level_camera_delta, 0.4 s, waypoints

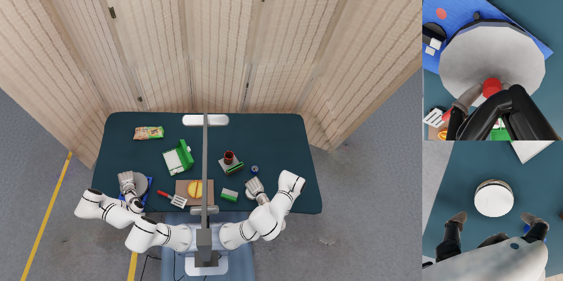R 262 1334 426, 25 96 15, -54 1 84, 88, tips 13 76 141, 6 153 151, -8 78 94, -25 81 77, -43 76 77. L -433 1312 456, 27 96 12, -39 -1 92, 25, tips 19 95 118, 44 116 141, 34 76 79, 51 74 70, 61 80 51. Camera 1396, 1 87 49, 100 -1 0

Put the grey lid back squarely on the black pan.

R500500499500500500504t500502499i500498500 L501507499499501499475t500500500i500500500
